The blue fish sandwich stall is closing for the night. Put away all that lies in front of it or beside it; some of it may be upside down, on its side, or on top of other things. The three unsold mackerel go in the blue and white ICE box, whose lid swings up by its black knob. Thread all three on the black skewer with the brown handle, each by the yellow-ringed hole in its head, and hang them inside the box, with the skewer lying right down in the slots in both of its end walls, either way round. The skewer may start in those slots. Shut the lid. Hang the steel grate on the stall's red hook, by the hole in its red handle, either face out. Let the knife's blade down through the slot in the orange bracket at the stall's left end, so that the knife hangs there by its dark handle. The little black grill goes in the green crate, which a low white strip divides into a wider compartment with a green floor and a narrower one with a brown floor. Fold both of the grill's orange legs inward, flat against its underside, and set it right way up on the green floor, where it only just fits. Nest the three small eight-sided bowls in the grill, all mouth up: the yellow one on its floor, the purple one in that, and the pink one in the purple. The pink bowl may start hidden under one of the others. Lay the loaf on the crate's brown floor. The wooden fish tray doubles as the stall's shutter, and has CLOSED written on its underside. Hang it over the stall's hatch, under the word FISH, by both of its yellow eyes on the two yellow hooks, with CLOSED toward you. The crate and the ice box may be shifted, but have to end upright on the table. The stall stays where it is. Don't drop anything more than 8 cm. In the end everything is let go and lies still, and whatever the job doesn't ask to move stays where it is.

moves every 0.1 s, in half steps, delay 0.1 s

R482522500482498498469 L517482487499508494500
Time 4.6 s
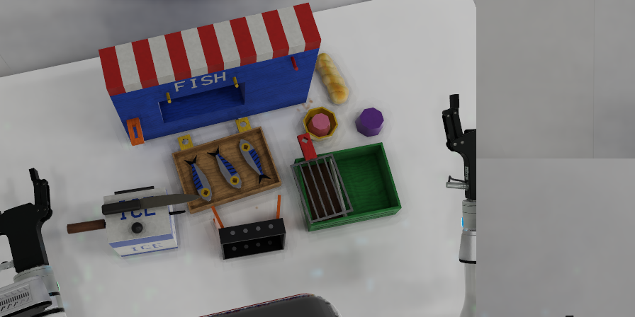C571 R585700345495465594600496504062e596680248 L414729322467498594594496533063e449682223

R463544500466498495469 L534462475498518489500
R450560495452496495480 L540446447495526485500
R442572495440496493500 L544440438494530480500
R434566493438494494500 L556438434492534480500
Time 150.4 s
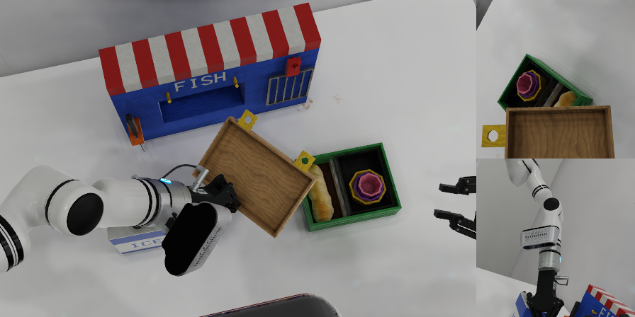C571 R562690304401501517515455588026e631643269 L500729312555581521444554437003e421637260

R448504505 L478486479518536492498
R441506507 L483484474520542492498
R417512512 L486468472535568489498
R397508510 L479466467536572487498
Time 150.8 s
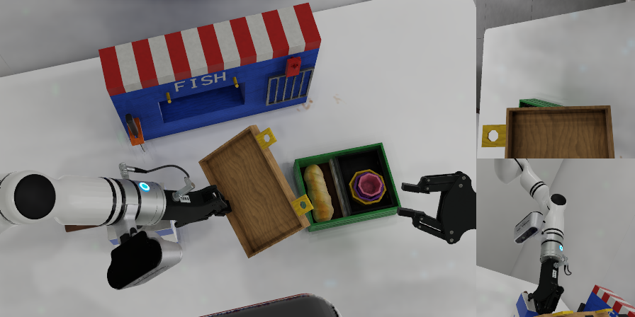C571 R549692305401502516514455588025e630642271 L496723308566574515429568480003e418644253

R397508510 L485468468534566487498
R395508510 L488468471531562488498
R406508508e477528509 L492472482526550492498
R417506506e478530505 L497476487518538494498
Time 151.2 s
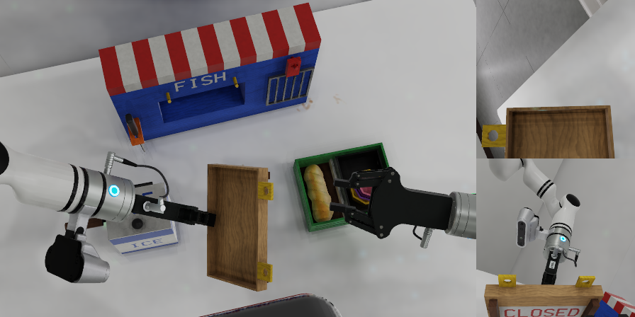C571 R531694307401502517514455588025e626645275 L492718303574567500436571529003e421647254

R439506505 L502486492509518496498
R454504502 L504492499
R477502503
R491498502
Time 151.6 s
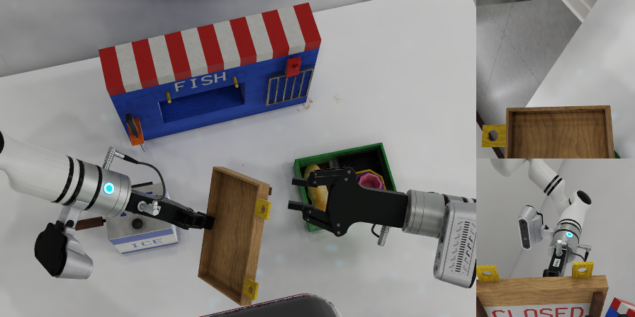C571 R517696308401502516514455588025e622650276 L491715302575566494443569545003e423646257

R499498504
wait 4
R483500504
R463502508
R462498506
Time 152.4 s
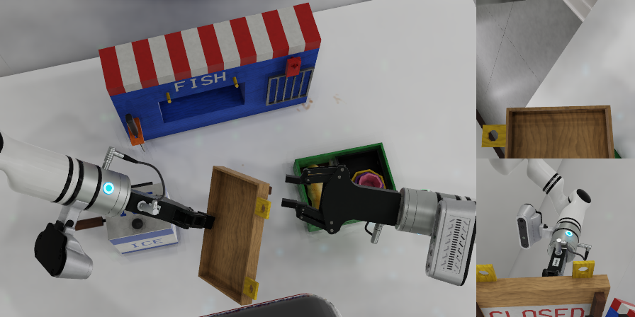C571 R514696309401502517514455588025e621651277 L492715302575565494444569545003e423646257

R471498502
R477500501
R479500502
R487498501500498500476
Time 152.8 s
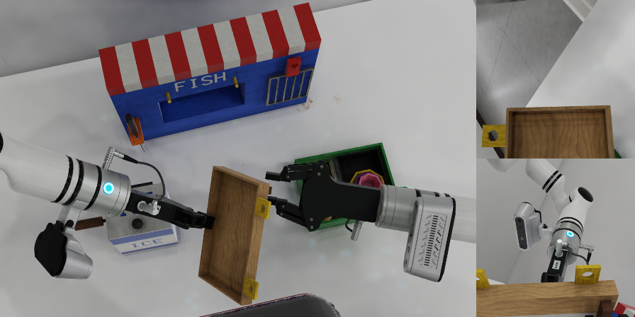C571 R508696310401502516514455588025e618653279 L492715302575565494444569545003e423646257

R496498499500498500476
R500502500500500500488
R502502500500500500492
R502502500498500500492
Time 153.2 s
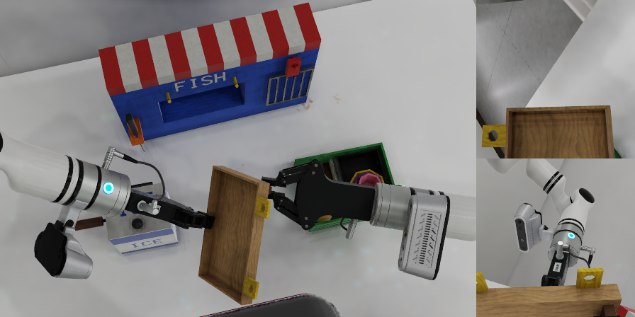C571 R507696310401501516513455588010e617653279 L492715302576565494444569545003e423646257

R502502500498500500492
hold
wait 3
L500502500500500502520
L500502500500500502520
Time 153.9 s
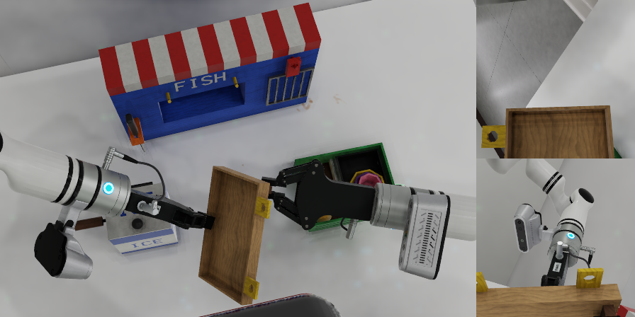C571 R507696310401502516513456589010e617653279 L492715302576565494444570545004e423646257

L498500500500500500515
L498500502
hold
hold
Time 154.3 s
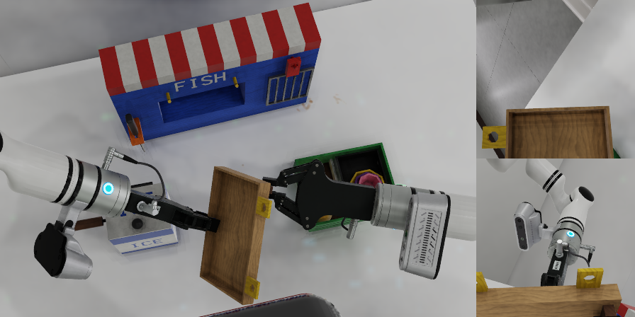C571 R507696310401502516513456589010e617653279 L491715301575565494443569545021e423646257

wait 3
L481482502
L460464503
R506498520491502484492 L445466482
R511498541481504467492 L443476454
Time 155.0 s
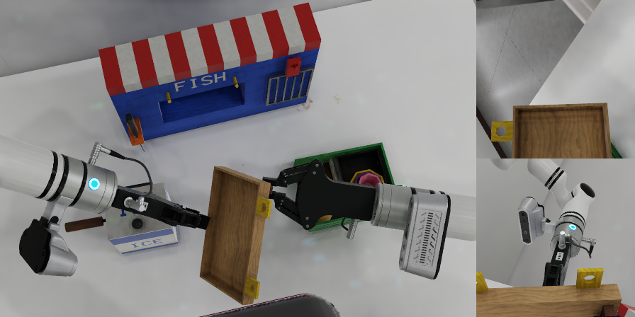C571 R507696310401502516513456589010e617653279 L488712302576565493444570544021e422644257

R521498564473510455492 L447492435
R523502571470512448492 L454498432
R522508568470520450492 L464502443
R516510567472528451492 L471502457
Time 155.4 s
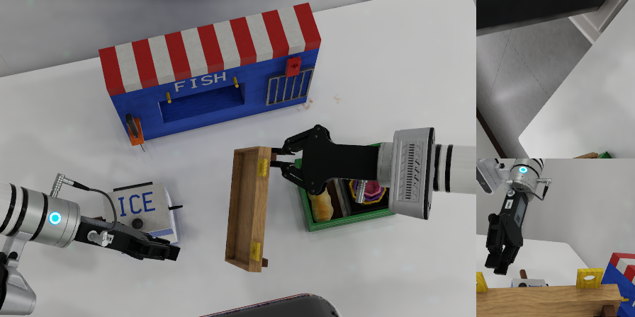C571 R511697322410538519509475596010e619629289 L478708289576565493444570545021e413641245

R510520556471538457492 L484500478
R507522553474546461492 L493502492
R504538536470554467492
R498542528474558472492e442568532
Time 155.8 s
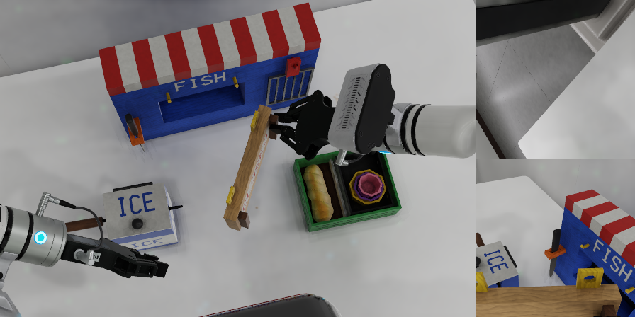C571 R513701335434568532535490593010e612619296 L475709285575565493443570544021e410641240

R492550517476564480492
R485552513481566484492
R480554508484568488492
R474552505485570493492
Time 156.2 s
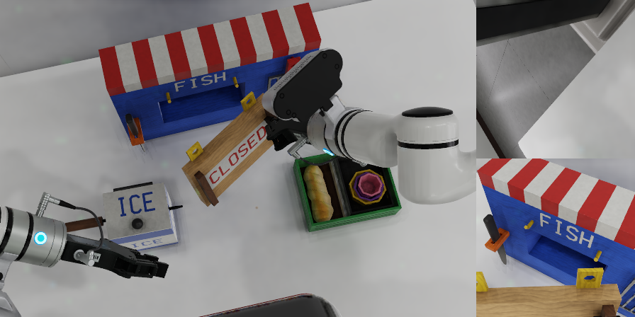C571 R512711340464582545576498565010e595632301 L475709285575565494444570544021e410641240

R476548499487560495492
R480542498488550497492e406552481
R485532513492530498492e440540483
R489528522496514499492
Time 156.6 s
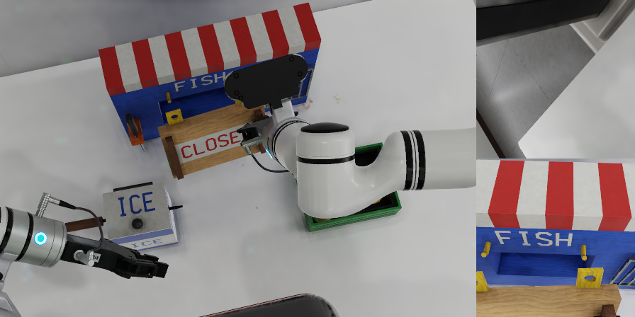C571 R508720342485587548595500530010e574642301 L475709285575565494444569545021e410641240

R494512517500506500492
R499502506
hold
hold
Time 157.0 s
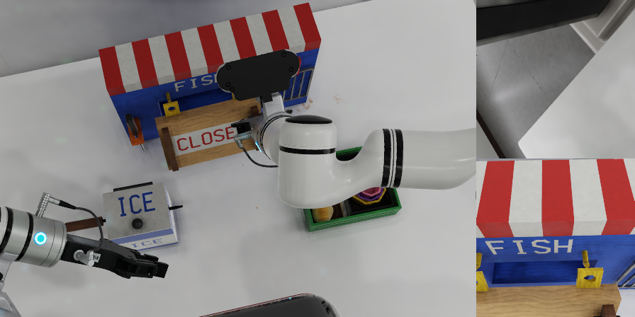C571 R507722344487587548597500526010e570644300 L475709285575565494444569545021e410641240

hold
R499502506
R497502512504502499492
R496502509
R496504507504500501492
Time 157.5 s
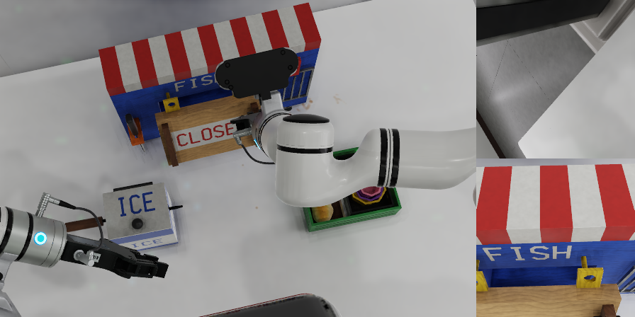C571 R507722346488586549597500525010e569644300 L475709285575565494444569545021e410641240

R498504508
R501508506504500501492
R501508506506500499492
R501508506508500502492
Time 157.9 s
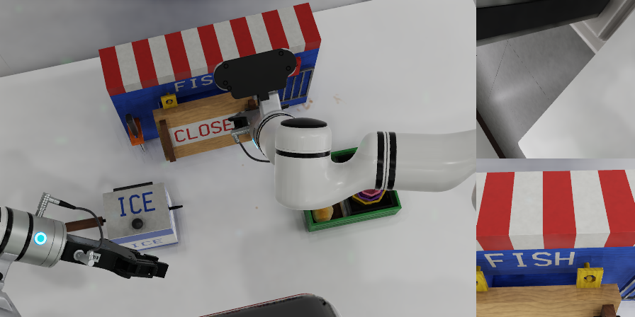C571 R506723347487585552597500525010e569645299 L475709285575565494444569545021e410641240

R499508506510500502492
R501508506510500502491
R499508506510500502491
R499508506510500502491
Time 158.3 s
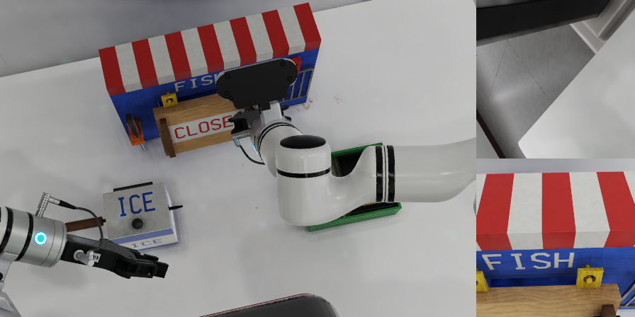C571 R506724349486581557597499525010e569647298 L475709285575565494444569545021e410641240

R499508504512500503491
R499508504512500503491
R499508504512498503491
R497508505514498503492
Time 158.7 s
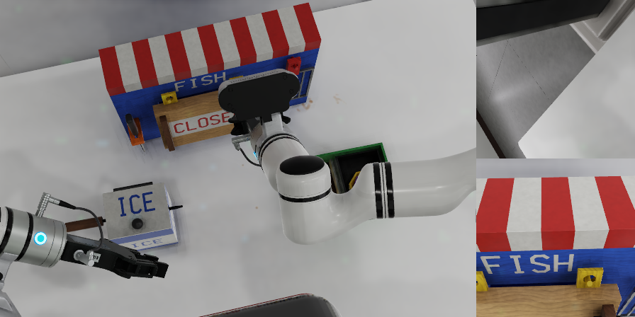C571 R506725351484575564597499525010e570650297 L475709285575565494444569545021e410641240

R499508504512500503491
R499508504510500502491
R501508506510500502491
R501508506510500502491
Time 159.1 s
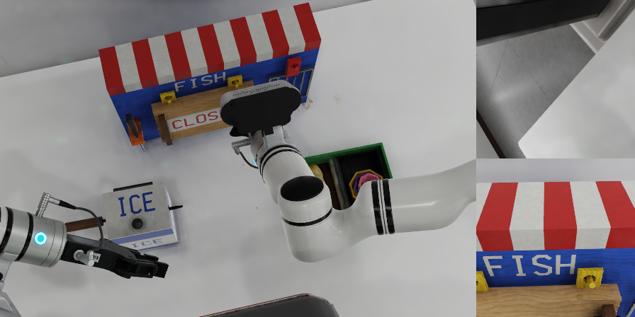C571 R505726352482569571597499525010e570654295 L475709285575565494444569545021e410641240

R499508504510500502491
R502508502
R502506498
hold
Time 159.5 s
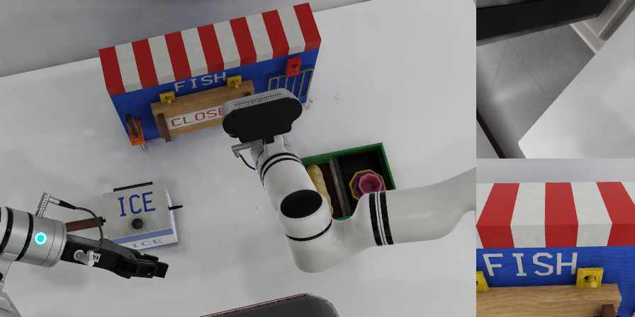C571 R504727353481565574597499526010e570656293 L475709285575565494444569545021e410641240

hold
R502502500500502500517
R502502500500502500517
R500502498500500500514
hold
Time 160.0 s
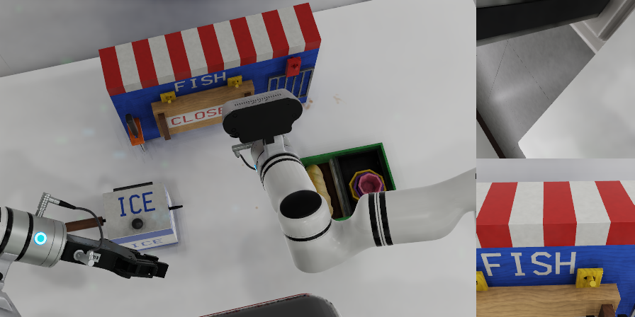C571 R505727353481564574597499525024e570656293 L475709285575565494444569545021e410641240

hold
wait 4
R506484483
R510470465
R527458463
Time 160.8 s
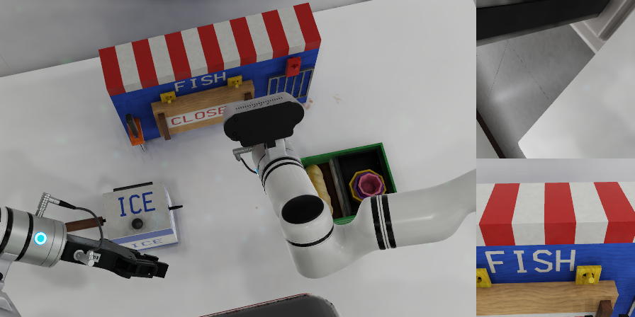C571 R505725350481565574597499525026e571656294 L475709285575565494444569545021e410641240

R543454462
R558452470
R565454474
R557462482e554500498
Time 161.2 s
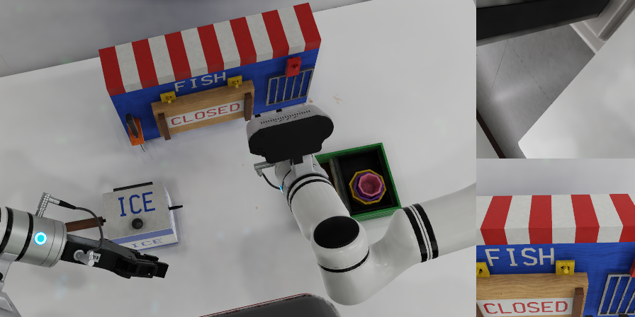C571 R512717343481565574597500526026e578654295 L475709285575565494444569545021e410641240

R544472487e543504493
R522484493
R510494502
hold
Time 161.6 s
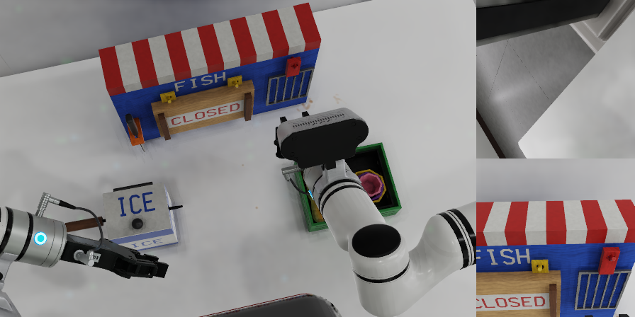C571 R521711339481565574597499525026e586654295 L475709285575565494444569545021e410641240

hold
hold
hold
hold
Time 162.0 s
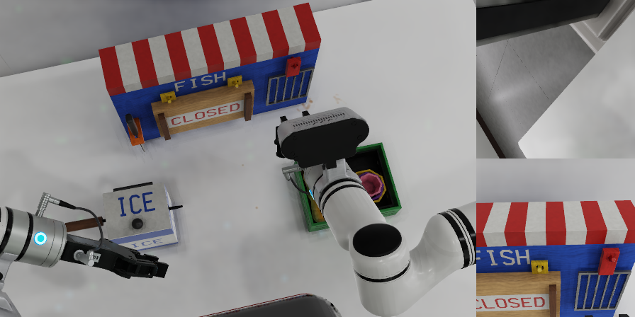C571 R521711340481565574597499525026e586654295 L475709285575565494444569545021e410641240

hold
hold
hold
hold
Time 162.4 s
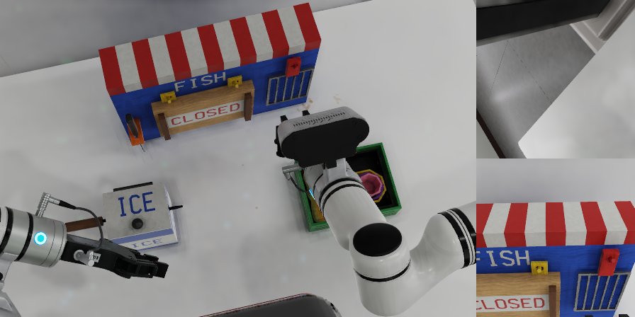C571 R521711340481565574597499525026e586654295 L475709285575565494444569545021e410641240

hold
hold
hold
hold
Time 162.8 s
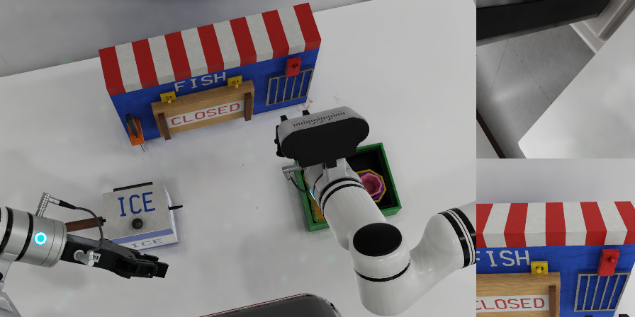C571 R521711340481565574597499525026e586654295 L475709285575565494444569545021e410641240

done
